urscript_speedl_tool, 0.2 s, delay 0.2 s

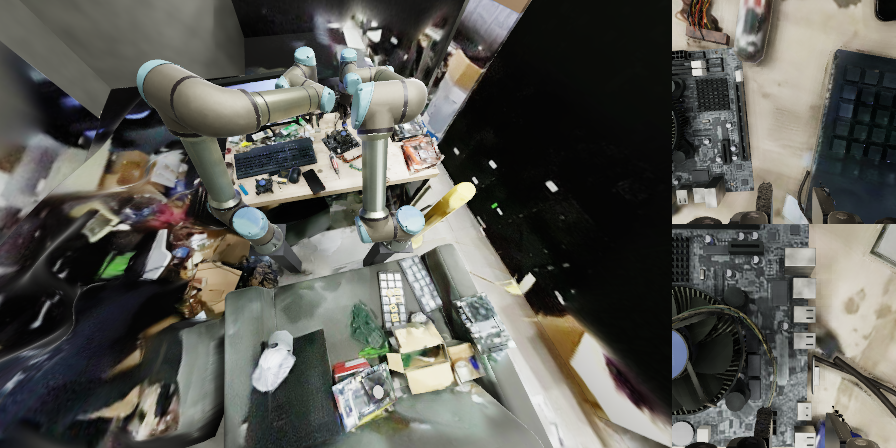R 51 788 1006, -5 100 -2, -50 0 87, 32. L -102 707 864, 3 100 8, -90 6 -42, 25. Camera 874, 1 92 39, 100 -1 0

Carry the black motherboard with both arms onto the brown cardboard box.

speedl(in_tool([0.000, 0.000, 0.000, 0.00, 0.00, 0.00]), a=5) # right
rq_move(161) # right
speedl(in_tool([0.033, -0.052, 0.096, -0.06, 0.05, -0.07]), a=5) # left
rq_move(180) # left
